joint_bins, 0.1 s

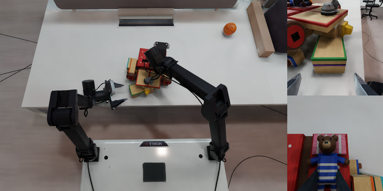R joints 39 122 103 -36 31 37, 475 -40 109, 68 -10 -72, -15 -99 0, 28. L joints 3 105 33 24 71 48, 314 157 41, 26 -93 -26, -96 -27 0, 82. Camera -42 57 907, 36 -1 -93, -1 -100 1

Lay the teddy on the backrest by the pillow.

128 128 128 128 128 128 117 128 128 128 128 128 128 239
